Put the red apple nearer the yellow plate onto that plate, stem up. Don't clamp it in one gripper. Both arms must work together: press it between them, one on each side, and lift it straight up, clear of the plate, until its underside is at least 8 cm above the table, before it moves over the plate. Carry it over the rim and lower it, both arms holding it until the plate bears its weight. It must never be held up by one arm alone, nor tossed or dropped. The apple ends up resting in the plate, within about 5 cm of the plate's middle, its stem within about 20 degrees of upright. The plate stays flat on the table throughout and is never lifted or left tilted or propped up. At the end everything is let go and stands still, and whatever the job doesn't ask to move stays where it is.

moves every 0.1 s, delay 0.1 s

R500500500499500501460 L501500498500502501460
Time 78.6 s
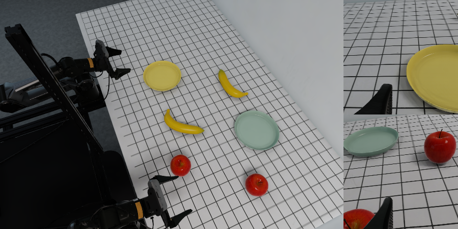C560 R510689288587529541539512409100 L448692428584530545545508411100

R500500500498500501460 L503499497501503503460
R500500499494499503460 L507498492501507506460
R500499499491499505469 L511496489502511509469
R500499498488498507482 L518493485503515511482
R499499498485497507495 L522492482503518512495
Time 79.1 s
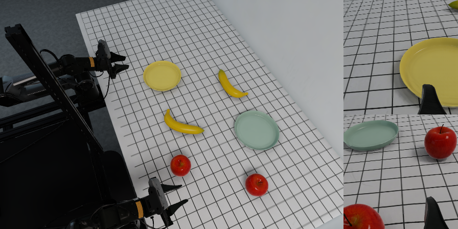C560 R510689289584536540540508409035 L450692424585539536533514407035

R499501498484496508500 L526490482505519512500
R498502498484496508500 L529487482506520511500
R498502498485495509500 L532487481506520510500
R497502499485494509500 L534487480506521510500
R497502500486493509500 L536488478505521509500
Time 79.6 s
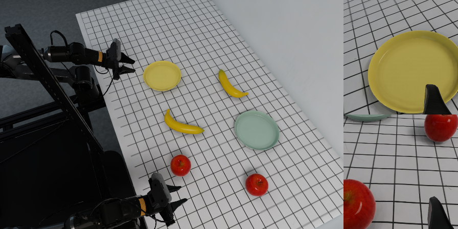C560 R509690288577552537546495411035 L461690417582555516503524403034

R496503500486492509500 L538489476505522509500
R496504500487492509500 L538491473504522508500
R496504501488491510500 L538493472504521508500
R497503501491493507500 L525496479502514506500
R497503501492492507500 L524498478502514506500
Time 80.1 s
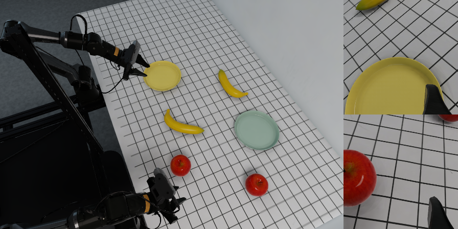C560 R507691288567566534554487417035 L474687409577564498473529408034

R496503502493491508500 L527500474502516508500
R497502502494492506500 L523498478502514506500
R497502504495491506500 L523499475502515506500
R496503505495490507500 L525500471502516507500
R497502504496491507500 L522500474502514506500
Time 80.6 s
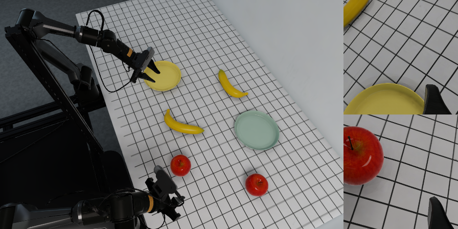C560 R505693289557575534565485425035 L485687399568572484450529418034

R497503505496490507500 L522501472502514505500
R497504506496489507500 L523503469502516506500
R497503505497491506500 L520503472502514505500
R497503505497491506500 L520503469501515505500
R497504506498490507500 L521504465501516506500
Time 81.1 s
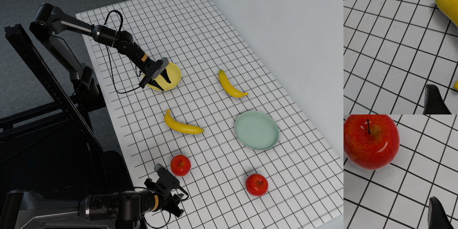C560 R504694290547580536574486434035 L494688390559577475434528430034

R497503505498490506500 L518503468501515505500
R497503506499489506500 L517504466501516505500
R498504507500489506500 L516506462502517505500
R498504507500490506500 L514506465501515505500
R498504507501489505500 L513507463501515505500
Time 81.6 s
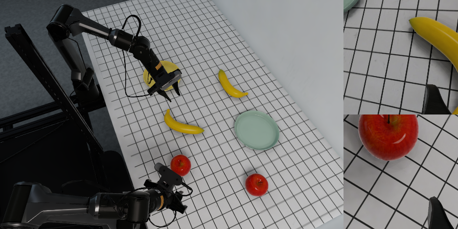C560 R503696292535585540584491446035 L503691376546582465417525450034

R499504507501488505500 L513507461501517505500
R499504507502489504500 L510506464501515505500
R500504507502489504500 L508508462501516505500
R500504508503488504500 L507509459501517505500
R500504507503489504500 L505508462500516504500
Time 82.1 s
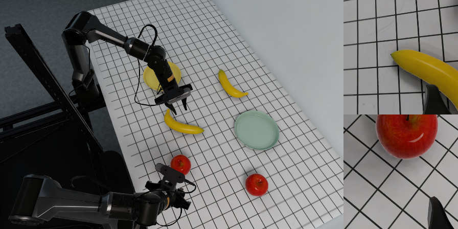C560 R503698294525586545591496459035 L509694362533585459407521470034

R500504507504489503500 L503508462500515504500
R500504507504490503500 L501507464500514504500
R501503507504491503500 L500507467500513504500
R501502506504493502500 L499505474500510504500
R501501505504494502500 L498504478499509503500
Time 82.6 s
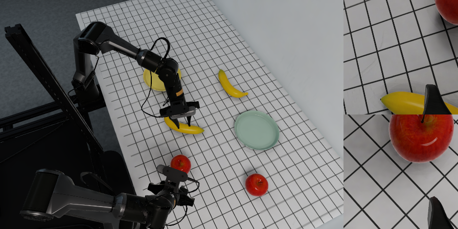C560 R503700296517585550595499469035 L511698350522587456402518487034

R500501504504495501500 L497503480499508503500
R500501504503495501500 L497503482499507503500
R500501504503496502500 L496502484499506502500
R499502504503496502500 L496501485499505502500
R499501503503497502500 L496501487499504502500
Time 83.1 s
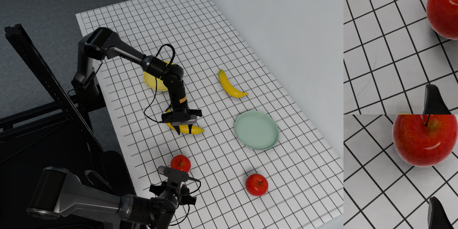C560 R504701297514584553597500475035 L511699344516587454401516497034

R499500503503497502500 L497501487499504502500
R499501503503497502500 L496501487499504502500
R499501504502497502500 L496501488499504502500
R499500503502498502500 L496500491499503502500
R499499503 L497499493
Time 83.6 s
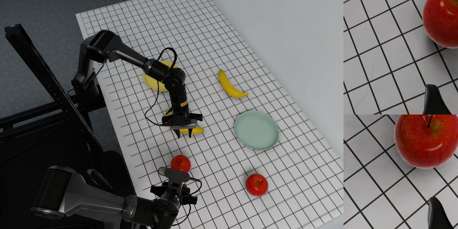C560 R504702298512583555597501477035 L511700342514588454401515500034

R499499502 L497499495
R499499503 L497499495
R499499503 L497499495
R499499502 L497499496
R499499501 L498499497
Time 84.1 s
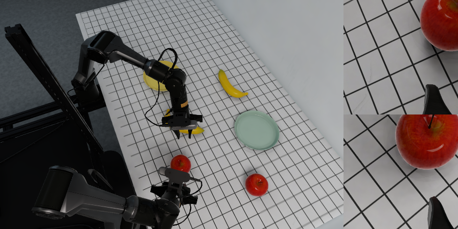C560 R504702298511583555597502478035 L511700341512588453401514501034

hold
hold
hold
hold
R500505501 L500506499
R500511502 L500512498
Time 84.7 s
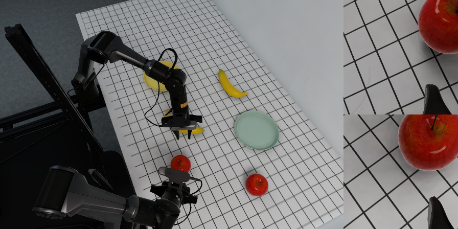C560 R504702298510582556598503479035 L511700340512587453401514501034

R500523506 L499525495
R500533509 L498536493
R501536513 L498540489
R502535515 L498539486
R503526517 L499529484
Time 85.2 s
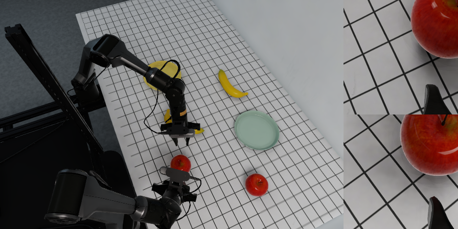C560 R504711302509582557598504479035 L509711337510588453401512503034

R503519517 L499521483
R502511513 L500512486
R500507508 L500506490
R499505506 L500503491
R498504507 L498502488
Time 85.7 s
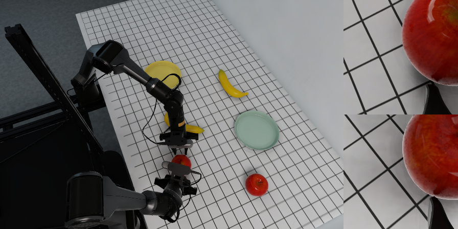C560 R505717308510582556598503478035 L508717332510588453401513503034

R498503506 L497501487
R497502505 L496501486
R496501504 L494500486
R496501504 L494500486
R496500504 L494500486
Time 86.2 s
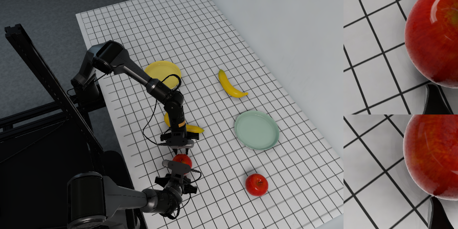C560 R506718309511583555598502478035 L509718332512588454401513500034

R496500504 L494499486
R496496503 L494496486
R496493502 L495493487
R497485501 L494485486
R497475500 L494477487
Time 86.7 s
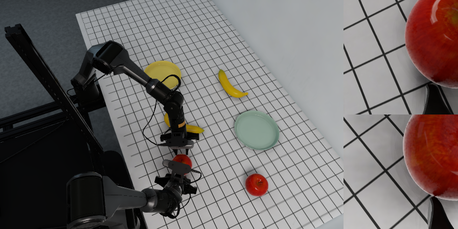C560 R505718308511584554597503476035 L509717332512588455401514501034

R498464502502498499500 L495465489
R497456503502498499500 L495455491
R497453503 L494451491
R497453503 L493450491
R497460502 L493457490
